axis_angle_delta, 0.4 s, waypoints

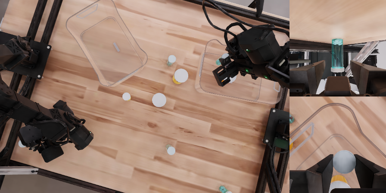R 158 -177 106, 29 35 -89, 77 -64 0, 25. L -263 356 49, -64 64 -42, -71 -70 1, 47. Camera -69 23 726, 7 2 -100, 27 -96 1

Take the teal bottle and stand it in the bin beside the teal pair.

right position: 0.0 0.0 -4.2; rotation: -0.46 -0.40 -0.79 0.5; gripper: 0.0
left position: -0.9 0.9 -2.8; rotation: 0.31 -0.05 0.95 0.5; gripper: 4.8
